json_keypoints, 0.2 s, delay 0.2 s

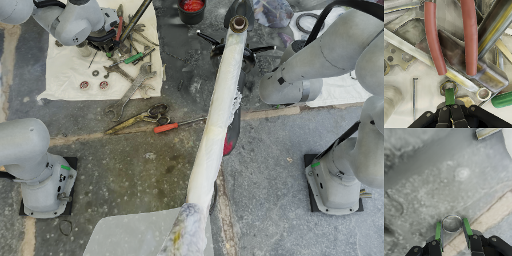R 271 -325 10, -4 3 -100, -56 -83 0, 35. L 498 331 21, 7 -1 -100, -11 -99 0, 0. Camera -270 -14 1147, 36 1 -93, -1 -100 -1
{"right": {"points": [276.1, -328.3, 130.1, 286.8, -302.4, 10.3, 256.1, -347.6, 10.2]}, "left": {"points": [489.2, 331.9, 141.0, 497.1, 320.8, 21.3, 499.3, 340.8, 21.3]}}

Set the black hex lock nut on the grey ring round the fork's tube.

{"right": {"points": [285.8, -336.4, 142.0, 286.5, -324.4, 22.2, 275.3, -340.9, 22.2]}, "left": {"points": [494.0, 332.6, 141.0, 499.7, 302.3, 21.4, 506.0, 360.7, 21.3]}}
